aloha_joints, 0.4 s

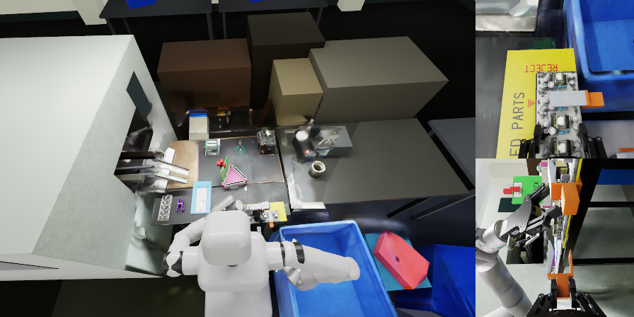R joints -23 61 -72 -97 125 -27 67, 136 -166 18, 79 62 -5, -3 -4 -100, 16. L joints -29 9 61 -98 2 55 -45, 276 -186 30, 0 -67 -74, -100 0 0, 52. Camera -110 -30 1330, 53 -2 -85, -6 -100 -2
[-0.498, 0.157, 1.067, -1.717, 0.043, 0.953, -0.783, 0.75, -0.399, 1.067, -1.257, -1.689, 2.190, -0.467, 1.162, 0.22]

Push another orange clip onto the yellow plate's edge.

[-0.498, 0.157, 1.067, -1.717, 0.043, 0.953, -0.784, 0.16, -0.418, 0.980, -1.187, -1.642, 2.136, -0.421, 1.148, 0.00]
